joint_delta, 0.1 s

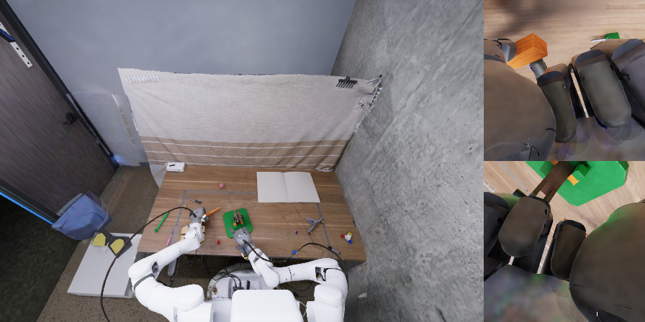R joints -16 -40 -97 -135 -89 -58 50, 401 79 134, 27 20 -94, -92 -22 -31, 92, tips -25 -114 238, -28 -219 239, 4 -138 136, 28 -137 128, 36 -151 114. L joints 11 66 81 -112 -12 47 24, 597 293 50, 21 -22 -95, 80 60 4, 16, tips -51 155 218, -50 180 220, -24 140 124, -1 144 121, 16 150 113. Camera -42 73 1317, 67 -2 -74, -2 -100 1

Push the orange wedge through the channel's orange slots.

R500500500500500500500502i500500500m500500500 L515554526445542450494484
